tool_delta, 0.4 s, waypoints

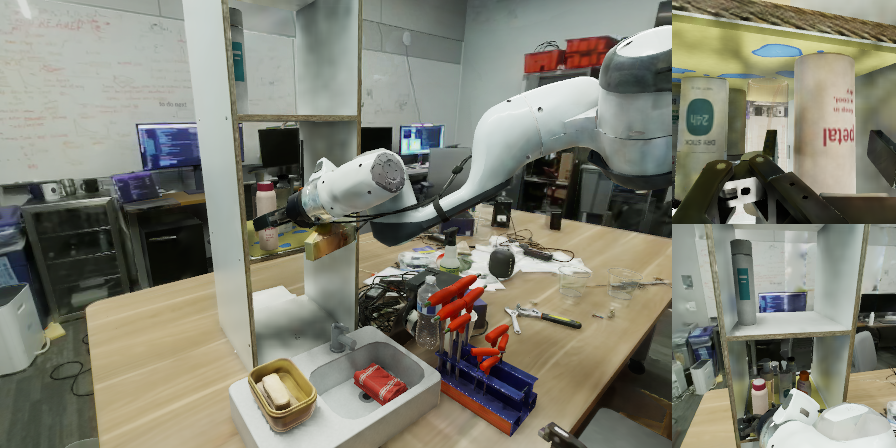R -153 215 747, -69 41 59, -64 2 -77, 64. Camera 596, 0 28 96, 100 0 0

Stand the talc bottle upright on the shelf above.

R501500513497501502457
